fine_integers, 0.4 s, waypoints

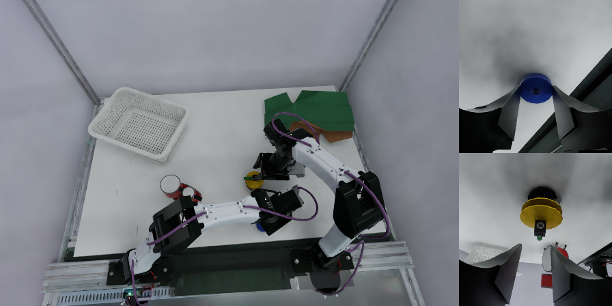R 293 -115 102, 1 22 -97, -100 5 0, 46. L 135 -135 23, 15 -30 -94, -88 -47 1, 49. Camera -85 13 959, 48 -3 -88, -6 -100 0
29259,-11487,10154,-20413,21558,2299,4552,13530,-13545,2340,25075,-15084,4320,4922

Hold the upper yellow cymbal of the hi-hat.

28878,-11603,8142,-20385,21549,2274,4478,13459,-13937,2274,24936,-15208,4375,576
